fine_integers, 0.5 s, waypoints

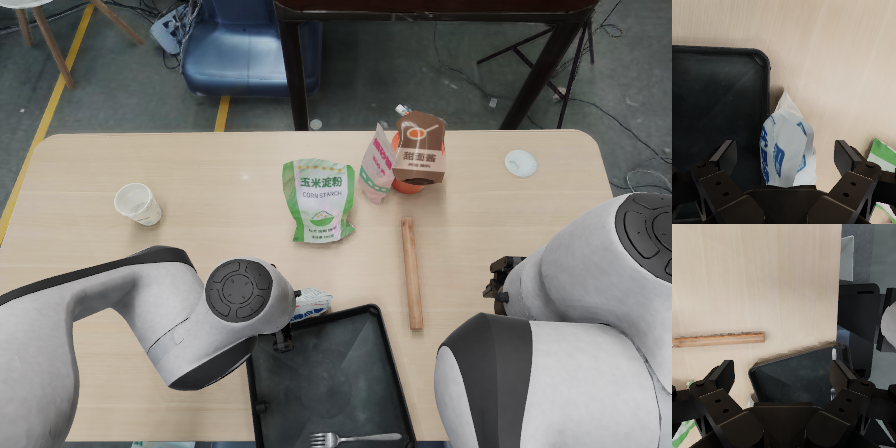R 335 -245 320, 0 -1 -100, -100 -3 0, 85. L 379 69 119, 14 1 -99, 94 32 13, 85. Camera 230 -49 882, 39 4 -92, 7 -100 -1
33461,-24468,31969,22506,-21826,59,8495,37889,6906,11914,17713,24606,1347,8494

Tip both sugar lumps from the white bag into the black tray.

33459,-24468,31967,22506,-21825,58,8496,37847,6906,11891,17707,24612,1341,3174
